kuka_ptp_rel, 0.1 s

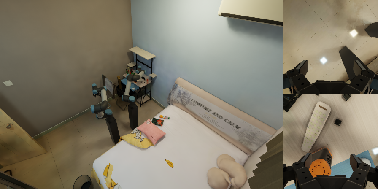R joints -240 -48 62 -105 -84 59, 521 -839 889, 11 3 -99, -87 49 -8, 72. L joints -204 -117 115 -90 -91 19, 334 245 1052, 2 -2 -100, -67 -74 1, 85. Camera -1479 746 2666, 57 -47 -67, -65 -76 -1

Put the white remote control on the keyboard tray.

R: PTP_REL {A1 -0.46, A2 2.81, A3 -4.53, A4 2.09, A5 0.92, A6 3.49}
